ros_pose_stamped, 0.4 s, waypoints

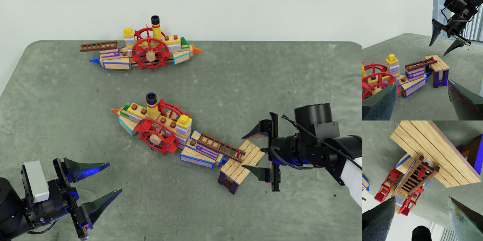R 296 -161 148, 35 60 -72, -92 6 -39, 59. L 194 131 225, 51 -85 -15, -86 -51 1, 59. Camera -7 -8 715, 57 0 -82, 1 -100 0
right_pose: {position: {x: 0.2962, y: -0.1611, z: 0.1479}, orientation: {x: -0.681, y: 0.631, z: 0.081, w: 0.363}}
right_gripper: {position: 0.0593}
left_pose: {position: {x: 0.1944, y: 0.1308, z: 0.2247}, orientation: {x: 0.661, y: -0.373, z: 0.565, w: 0.324}}
left_gripper: {position: 0.0589}

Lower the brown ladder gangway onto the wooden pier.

right_pose: {position: {x: 0.2789, y: -0.1719, z: 0.1626}, orientation: {x: -0.832, y: 0.381, z: -0.126, w: 0.383}}
right_gripper: {position: 0.0603}
left_pose: {position: {x: 0.1939, y: 0.1311, z: 0.2249}, orientation: {x: 0.657, y: -0.374, z: 0.569, w: 0.325}}
left_gripper: {position: 0.0599}
